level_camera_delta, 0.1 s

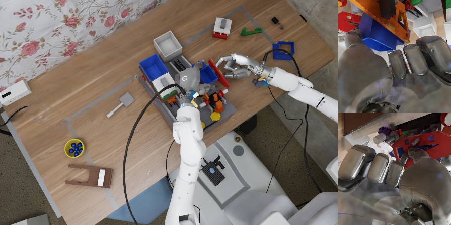R 193 1012 417, -87 26 -41, 42 -1 -91, 5, tips -54 -154 231, -53 -165 232, -29 -143 139, -8 -143 134, 11 -149 126. L 141 972 377, 43 86 26, -52 1 85, 62, tips -72 133 222, -73 209 223, -33 153 124, -12 156 120, 8 161 112. Camera 1205, 0 97 24, 100 0 0

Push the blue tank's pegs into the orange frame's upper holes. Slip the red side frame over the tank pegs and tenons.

R500500500500500500495t500501500i500500500 L498499499500499499458t500500500m500500500
